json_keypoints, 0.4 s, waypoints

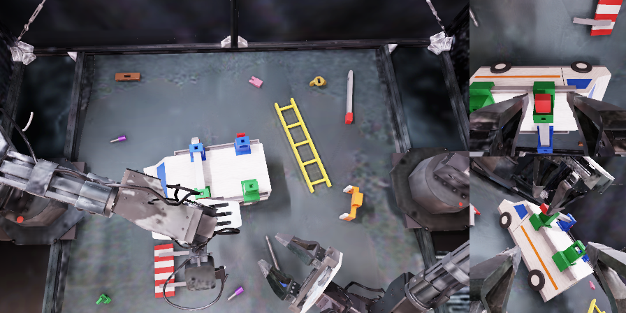R -145 -49 154, 55 83 2, 58 -40 71, 67. L -64 85 149, 21 2 -98, -11 99 -1, 47. Camera -188 29 822, 34 -2 -94, -3 -100 1
{"right": {"points": [-211.0, -149.2, 152.0, -169.9, -31.8, 123.2, -119.1, -66.8, 184.6]}, "left": {"points": [-89.6, 83.4, 266.0, -67.9, 118.5, 148.5, -60.5, 52.3, 149.0]}}

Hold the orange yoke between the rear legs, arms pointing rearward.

{"right": {"points": [-210.8, -149.4, 151.9, -170.0, -31.8, 122.7, -118.8, -67.1, 184.9]}, "left": {"points": [-103.5, 82.1, 267.7, -82.6, 117.8, 150.0, -74.7, 50.3, 150.6]}}
